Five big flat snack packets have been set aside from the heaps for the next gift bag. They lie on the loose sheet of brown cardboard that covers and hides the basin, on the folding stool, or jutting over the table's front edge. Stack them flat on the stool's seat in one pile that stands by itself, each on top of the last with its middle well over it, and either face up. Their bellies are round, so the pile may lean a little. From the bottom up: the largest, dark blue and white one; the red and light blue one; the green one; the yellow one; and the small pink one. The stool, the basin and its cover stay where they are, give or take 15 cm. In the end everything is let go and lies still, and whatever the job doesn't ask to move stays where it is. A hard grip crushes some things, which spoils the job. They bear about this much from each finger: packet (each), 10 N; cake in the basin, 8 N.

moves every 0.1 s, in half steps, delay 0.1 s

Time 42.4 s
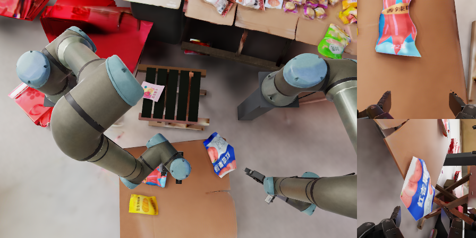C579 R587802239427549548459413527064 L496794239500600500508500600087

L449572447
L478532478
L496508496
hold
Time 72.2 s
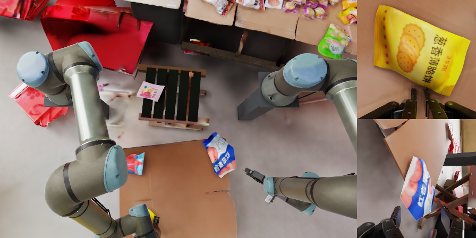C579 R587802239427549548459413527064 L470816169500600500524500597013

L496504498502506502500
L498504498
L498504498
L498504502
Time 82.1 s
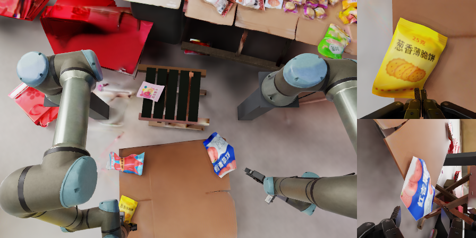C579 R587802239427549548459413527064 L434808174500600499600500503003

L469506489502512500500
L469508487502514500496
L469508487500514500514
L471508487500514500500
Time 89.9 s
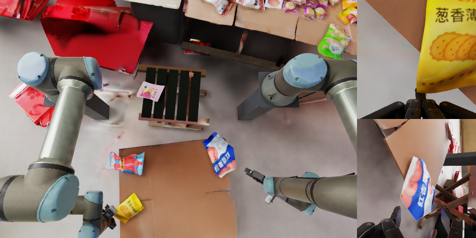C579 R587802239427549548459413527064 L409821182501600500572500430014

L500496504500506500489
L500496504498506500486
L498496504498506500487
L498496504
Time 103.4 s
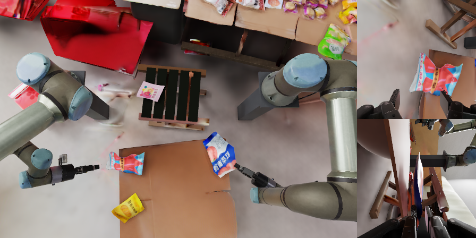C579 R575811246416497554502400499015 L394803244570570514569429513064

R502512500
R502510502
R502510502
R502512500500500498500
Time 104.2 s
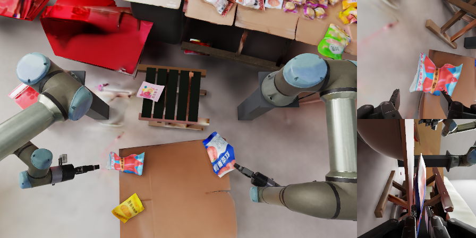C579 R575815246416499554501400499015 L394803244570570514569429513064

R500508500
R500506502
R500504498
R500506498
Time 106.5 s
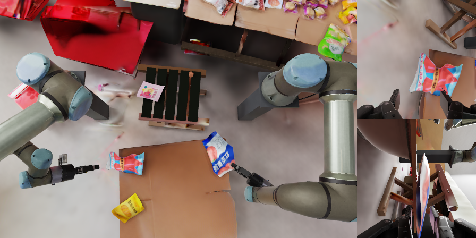C579 R572817248419500558500400500029 L394803244570570514569429513064

R500502502500500500483
hold
hold
hold
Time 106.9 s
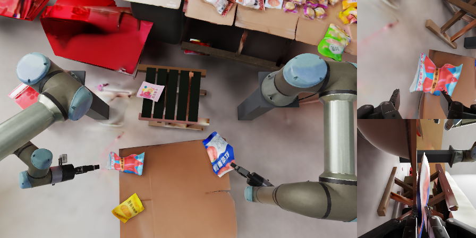C579 R572817248419500558500400500012 L394803244570570514569429513064

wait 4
R498488500502500504500
R498474500505500508500
R496474500505500508500
R496474500503500506500
R496472498503500506500
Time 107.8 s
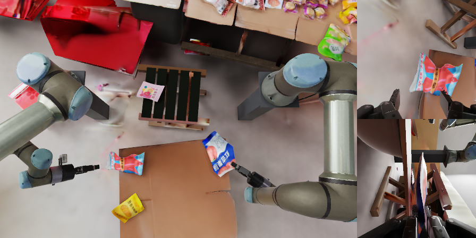C579 R572814249419495558504400496012 L394803244570570514569429513064

R496468496503500506500
R496468496
R496468496
R496466498500500502500
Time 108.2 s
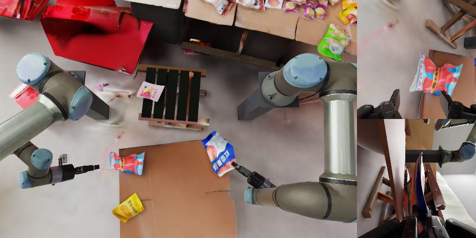C579 R571808249419492558506400495012 L394803244570570514569429513064

R498474496
R498484496
R498494496
R498498496
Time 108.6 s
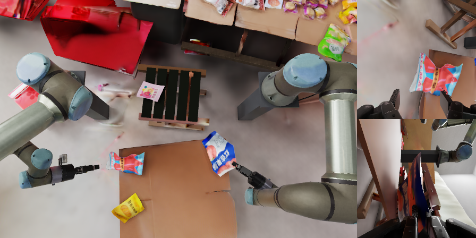C579 R571805249419491558507400494012 L394803244570570514569429513064

R500498496
R500498496
R500498496
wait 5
R502512498
R504524498
R504532500
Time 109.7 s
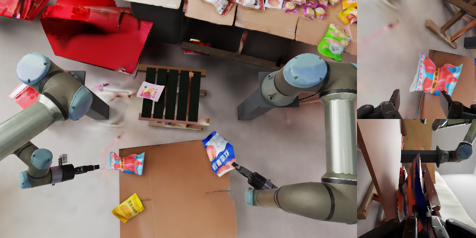C579 R571806248419491558507400495012 L394803244570570514569429513064

R506530501
R506528501
R506526501
R504520502
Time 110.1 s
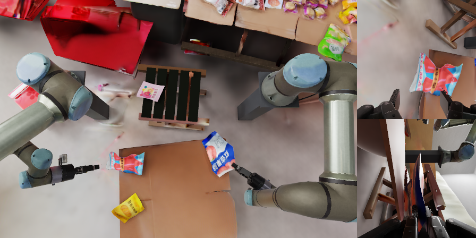C579 R572811247419491558507400495012 L394803244570570514569429513064

R508512499
R514508497
R512506497
R510504497
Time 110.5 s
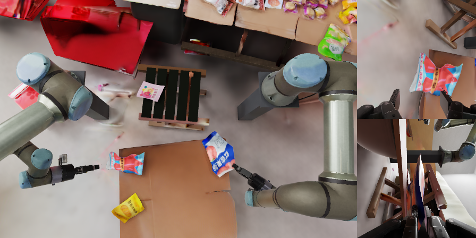C579 R574813246419491558507400495012 L394803244570570514569429513064

R510502497
R514502497
R508504499
R506504501
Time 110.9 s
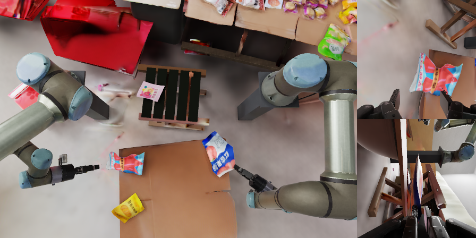C579 R575813245419491558507400495012 L394803244570570514569429513064

R506504501500500498500
R510504499
R508504499500500496500
R506506497
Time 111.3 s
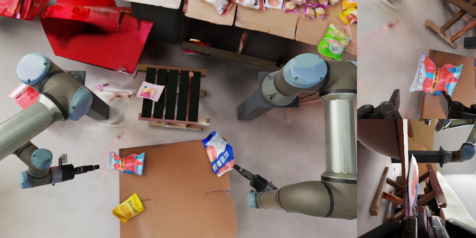C579 R576813244419492558506400496012 L394803244570570514569429513064

R504508500498500496500
R502508500
R502508504
R502506502500500498500
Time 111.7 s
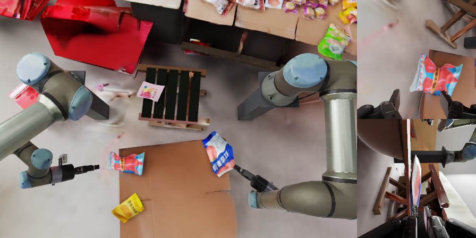C579 R577815244419495558505400497012 L394803244570570514569429513064

R502506502500500496500
R502506504
R500504502498500496500
R500506502
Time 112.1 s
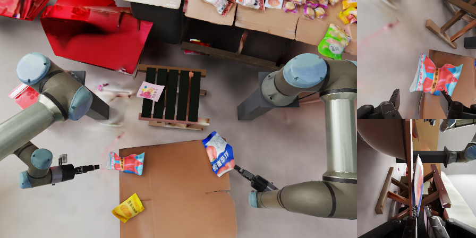C579 R577816244419497558503400498012 L394803244570570514569429513064

R500506502
R500506502500500498500
R500508504498500496500
R501508506
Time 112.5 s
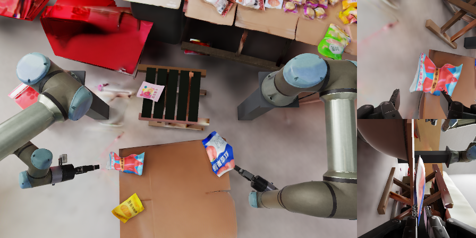C579 R577817244419499558501400499012 L394803244570570514569429513064

R500502502500500498522
R500500502502500500522
R500500502502500500521
R500502502500500500507
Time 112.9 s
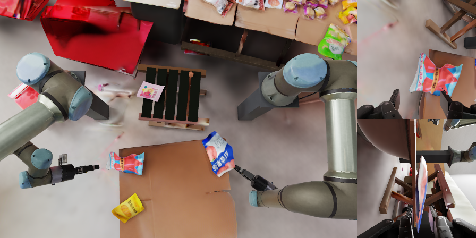C579 R577817244419500558500400500034 L394803244570570514569429513064

hold
hold
hold
hold
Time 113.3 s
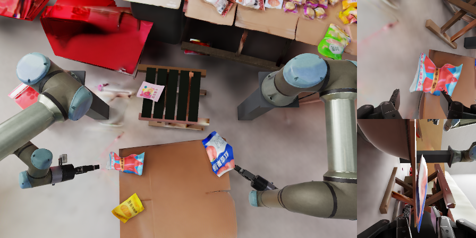C579 R577817244419500558500400500034 L394803244570570514569429513064

hold
hold
hold
R500498500
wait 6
R502498502498504496500
R503498506495506492500
R505498510493508489500
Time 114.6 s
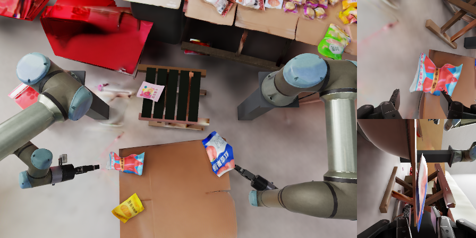C579 R577817245420502560498400501034 L394803244570570514569429513064

R505498510491510487500
R509498509486512485500
R509498509484512481500
R511498509484512477500
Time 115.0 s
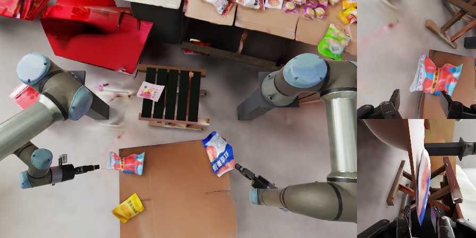C579 R579817246425514564489401509034 L394803244570570514569429513064

R513498505481510474500
R514498499479508472500
R516494494477506470500
R515492490477502470500
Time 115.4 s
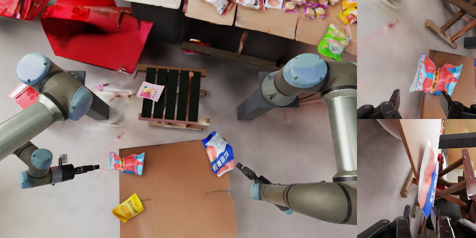C579 R581816247433535565473406523034 L394803244570570514569429513064

R515488486475500470500
R514484481475496470500
R514480477475494470500
R514476475475492474500
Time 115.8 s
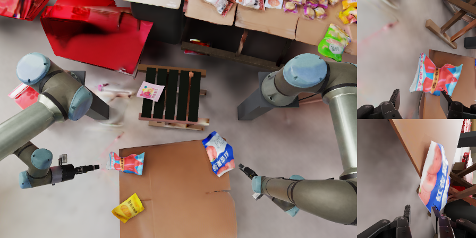C579 R584814244440555558457416535034 L394803244570570514569429513064

R512474475478490476500
R510474475478490480500
R508474477480488484500
R506478481485490487500
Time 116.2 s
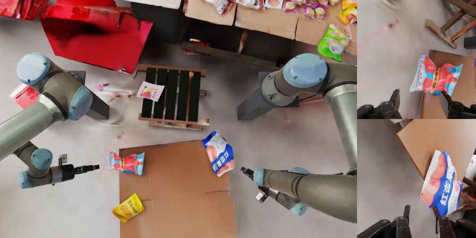C579 R586809239446572543442431543034 L394803244570570514569429513064

R505482485489492491500
R503488492493496495500
R502494498
hold
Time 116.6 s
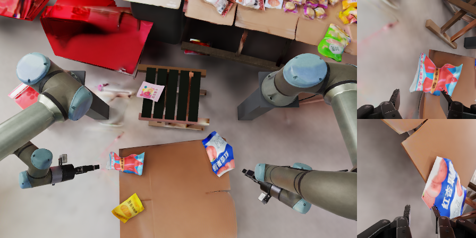C579 R587806237447576538438435544034 L394803244570570514569429513064

hold
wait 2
R494502503500502498500
R480504506497510492500
R461506512494520484500
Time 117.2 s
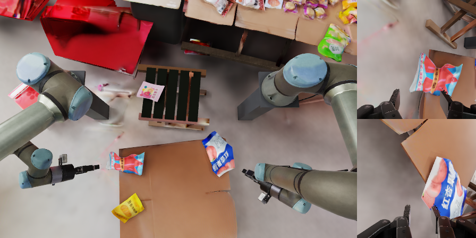C579 R586807237449577538438437546034 L394803244570570514569429513064

R443506516488528477500
R428506519483534474500
R418504522477538470500
R408498523473540471500
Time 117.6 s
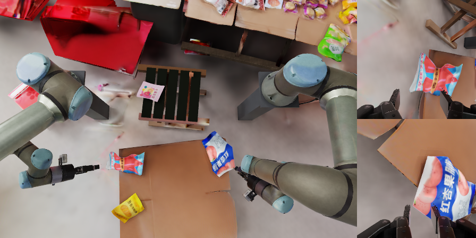C579 R574808241471588539440452564034 L394803244570570514569429513064

R402492524467540471500
R396486524463540475500
R394480527462538480500
R398476526463534488500
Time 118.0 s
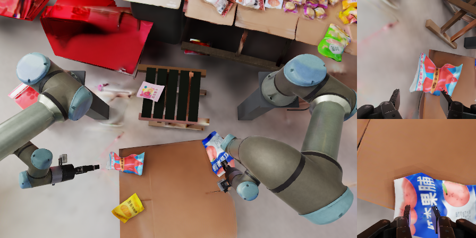C579 R555806246494597522453478586034 L394803244570570514569429513064

R406472527465528491500
R418474526470524497500
R436476522478518498500
R459486514486510499500
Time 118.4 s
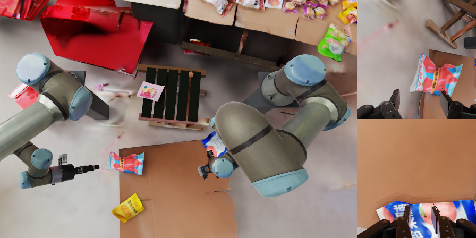C579 R540801250500600503468498595034 L394803244570570514569429513064

R482492506494504501500
R496498502
hold
hold
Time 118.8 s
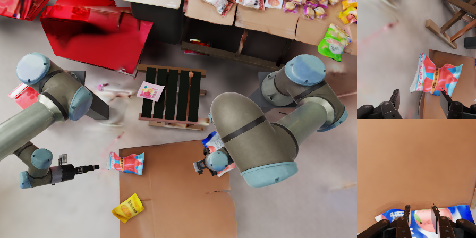C579 R538800251500600500469500595034 L394803244570570514569429513064

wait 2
R500512500500500500508
R500524500500500500508
R500534500500500500508
R500534500
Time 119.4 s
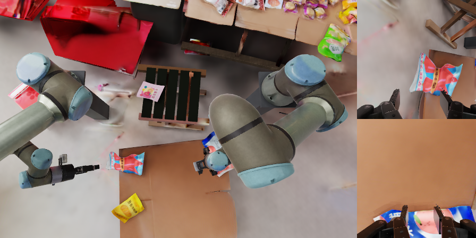C579 R538803251500600500469500595042 L394803244570570514569429513064

R500534500
R500534498
R500534498
R500526500
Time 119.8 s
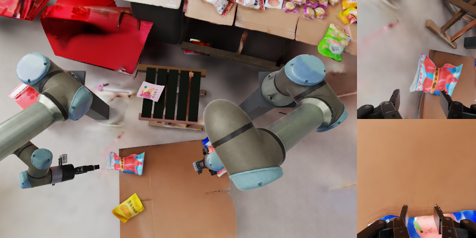C579 R538809251500600500469500595042 L394803244570570514569429513064

R500526500
R498528500
R498532500
R500528500
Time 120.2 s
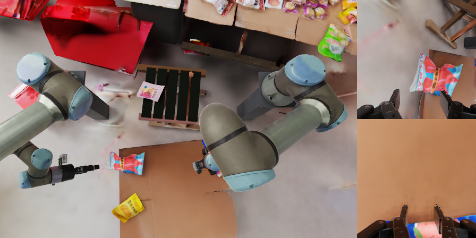C579 R538814251500600500469500595042 L394803244570570514569429513064

R500522500
R502516500
R506510501
R512506503
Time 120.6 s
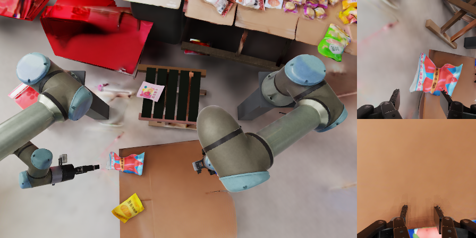C579 R538817251500600500469500595042 L394803244570570514569429513064

R517504504
R523502508
R523502508
R525502510
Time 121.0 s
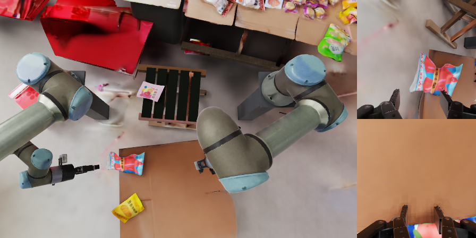C579 R541818252500600500469500595042 L394803244570570514569429513064

R523502508
R519502506
R512502503
R508502503
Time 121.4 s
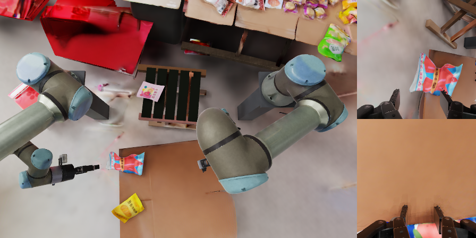C579 R544818253500600500469500595042 L394803244570570514569429513064

R506500501
R500494500
R496490498
R494478499500500500522
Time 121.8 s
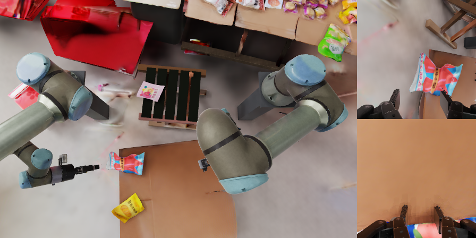C579 R544817253500600500469500595042 L394803244570570514569429513064

R496472498500500500522
R496466498500500500521
R496474498500500500507
R500474500
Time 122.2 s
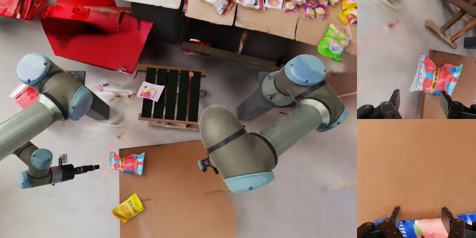C579 R544812253500600500469500595064 L394803244570570514569429513064

R502472502
R504466502
R504466502
R504468502
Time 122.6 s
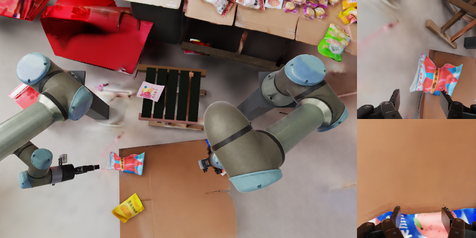C579 R544806253500600500469500595064 L394803244570570514569429513064

R504468502
R502478500
R502490500
hold
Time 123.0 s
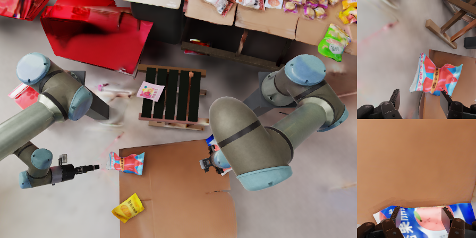C579 R545802253500600500469500595064 L394803244570570514569429513064

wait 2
R506502497502498498500
R521510494510494499500
R541518488520488498500
R561524482528484501500
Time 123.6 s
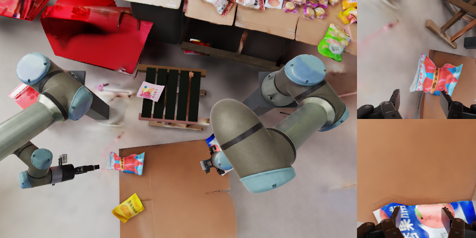C579 R548804253500600505466495594064 L394803244570570514569429513064

R576528480535478505500
R588526479541472510500
R590520479544466516500
R590512479544464522500
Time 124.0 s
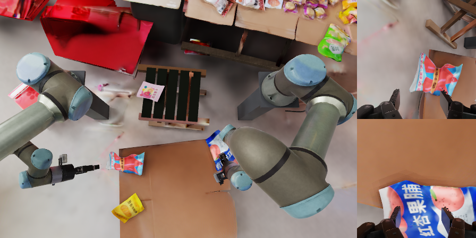C579 R564808249492595529452471583064 L394803244570570514569429513064

R588504477541462528500
R584494474535460533500
R579488470530458535500
R571484469521460534500
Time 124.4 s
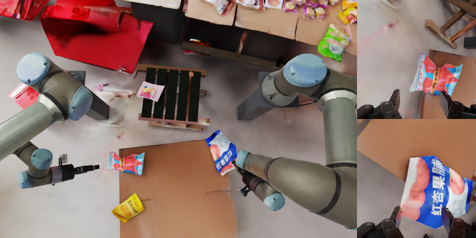C579 R579807244465582545443443559064 L394803244570570514569429513064

R563484470517464528500
R548484475510472523500
R530490483505482514500
R513496493503494506500
